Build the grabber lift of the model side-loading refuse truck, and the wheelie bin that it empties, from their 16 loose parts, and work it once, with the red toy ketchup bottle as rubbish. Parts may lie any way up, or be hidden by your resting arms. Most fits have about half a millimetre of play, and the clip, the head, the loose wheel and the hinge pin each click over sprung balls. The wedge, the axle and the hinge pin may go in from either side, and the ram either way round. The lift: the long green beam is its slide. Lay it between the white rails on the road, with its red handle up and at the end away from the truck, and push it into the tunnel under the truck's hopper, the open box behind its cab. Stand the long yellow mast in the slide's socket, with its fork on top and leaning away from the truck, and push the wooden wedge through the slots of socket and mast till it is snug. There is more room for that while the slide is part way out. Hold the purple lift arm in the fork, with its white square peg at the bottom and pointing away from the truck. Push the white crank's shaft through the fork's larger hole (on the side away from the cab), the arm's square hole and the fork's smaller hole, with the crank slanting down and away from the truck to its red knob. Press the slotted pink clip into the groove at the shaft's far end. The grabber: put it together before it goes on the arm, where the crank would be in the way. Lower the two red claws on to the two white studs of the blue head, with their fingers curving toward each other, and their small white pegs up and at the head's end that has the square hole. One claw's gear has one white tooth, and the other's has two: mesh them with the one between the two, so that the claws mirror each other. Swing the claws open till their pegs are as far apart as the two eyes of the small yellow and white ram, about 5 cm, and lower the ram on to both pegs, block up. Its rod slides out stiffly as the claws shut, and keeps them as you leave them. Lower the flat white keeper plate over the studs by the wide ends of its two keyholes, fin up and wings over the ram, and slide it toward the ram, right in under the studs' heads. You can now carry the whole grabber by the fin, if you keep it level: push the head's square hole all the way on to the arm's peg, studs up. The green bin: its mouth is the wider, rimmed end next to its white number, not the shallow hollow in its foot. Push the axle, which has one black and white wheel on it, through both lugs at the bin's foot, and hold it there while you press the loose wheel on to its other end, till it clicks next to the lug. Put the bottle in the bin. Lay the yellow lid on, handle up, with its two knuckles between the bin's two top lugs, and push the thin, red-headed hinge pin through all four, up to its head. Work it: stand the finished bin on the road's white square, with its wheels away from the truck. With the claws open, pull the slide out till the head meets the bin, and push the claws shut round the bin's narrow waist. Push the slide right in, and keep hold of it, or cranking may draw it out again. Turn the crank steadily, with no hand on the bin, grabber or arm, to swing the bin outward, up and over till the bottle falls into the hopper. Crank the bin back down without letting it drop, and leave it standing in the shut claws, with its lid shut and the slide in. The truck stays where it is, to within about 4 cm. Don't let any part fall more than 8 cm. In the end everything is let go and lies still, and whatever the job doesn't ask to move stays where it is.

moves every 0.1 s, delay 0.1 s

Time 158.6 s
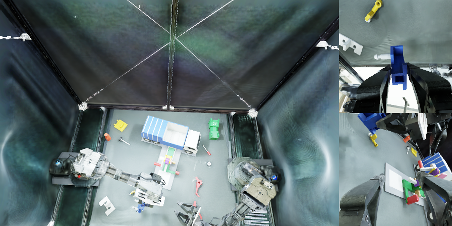C564 R518784254416523550521429567049 L476789257459590484590536474023

R500496500 L518489505498478507490
L518489505498479508490
L518489504498479508490
L517490504498478508490
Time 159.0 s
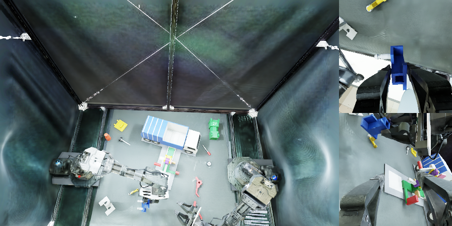C564 R518783254416522550521430568049 L481787259456585473589546498023

L517490505499478507490
L518489505499478507490
L518489505498478507490
L518489505498479507490
